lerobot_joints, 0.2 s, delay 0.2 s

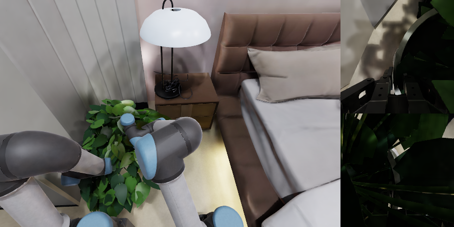R joints -150 -53 98 -141 -84 7, 484 220 239, 3 14 -99, 41 -90 -11, 13. L joints -172 -73 144 -177 -91 -17, 390 438 236, 28 2 -96, 41 -91 10, 13. Camera -105 -23 1187, 68 -3 -73, -4 -100 0
{"right_j1.pos": -149.5, "right_j2.pos": -53.1, "right_j3.pos": 98.3, "right_j4.pos": -140.8, "right_j5.pos": -84.2, "right_j6.pos": 6.7, "right_grip.pos": 15, "left_j1.pos": -171.5, "left_j2.pos": -73.0, "left_j3.pos": 144.4, "left_j4.pos": -177.3, "left_j5.pos": -91.4, "left_j6.pos": -16.5, "left_grip.pos": 15}

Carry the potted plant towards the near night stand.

{"right_j1.pos": -152.5, "right_j2.pos": -54.5, "right_j3.pos": 100.7, "right_j4.pos": -142.1, "right_j5.pos": -84.3, "right_j6.pos": 4.6, "right_grip.pos": 0, "left_j1.pos": -176.6, "left_j2.pos": -73.4, "left_j3.pos": 144.7, "left_j4.pos": -177.3, "left_j5.pos": -90.2, "left_j6.pos": -20.9, "left_grip.pos": 0}
